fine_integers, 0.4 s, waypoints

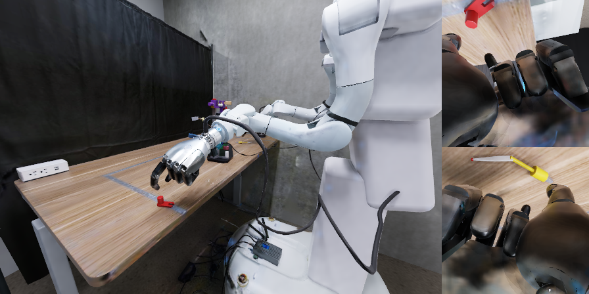R 526 -331 66, 44 24 -87, -47 88 0, 36, tips -25 -138 245, -23 -185 245, -5 -143 145, 21 -137 143, 37 -147 131. L 385 513 73, 47 17 -87, -35 94 0, 38, tips -45 143 232, -44 191 230, -20 155 132, 0 156 130, 15 166 116. Camera 20 779 294, 52 -82 -26, -84 -54 0
52563,-33125,6593,-6430,25529,1714,3577,-2460,-13817,24504,-2274,-18491,24541,-514,-14259,14471,2061,-13748,14333,3666,-14740,13109,38534,51305,7315,-4633,25809,1253,3805,-4484,14254,23175,-4438,19142,22986,-1979,15468,13238,16,15575,13027,1473,16590,11579

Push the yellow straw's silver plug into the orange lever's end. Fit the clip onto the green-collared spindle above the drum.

53133,-32673,3525,-6322,25548,1709,3779,-2451,-13841,24499,-2264,-18456,24533,-505,-14239,14489,2054,-13760,14316,3663,-14747,13104,39325,51415,3402,-4936,25845,1120,3978,-4476,14298,23167,-4407,19061,22968,-1979,15469,13238,19,15571,13034,1473,16590,11579
